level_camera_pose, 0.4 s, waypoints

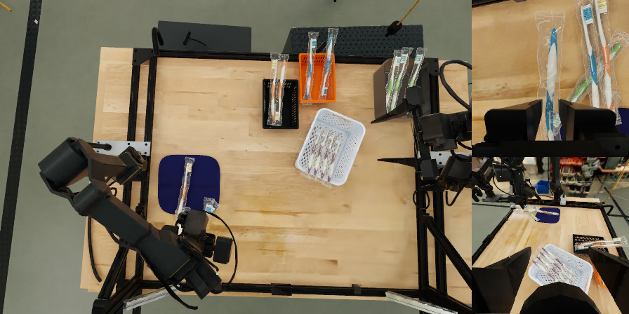R 315 585 94, -84 53 -10, -12 1 99, 79. L -90 778 -156, 16 99 -5, -97 16 16, 18. Camera 873, 0 100 10, 100 0 0
R579646274416553490488501599079 L478695211516599495403516516018

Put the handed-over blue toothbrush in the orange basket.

R563650270408534479489528595060 L497683227568573493434565538000
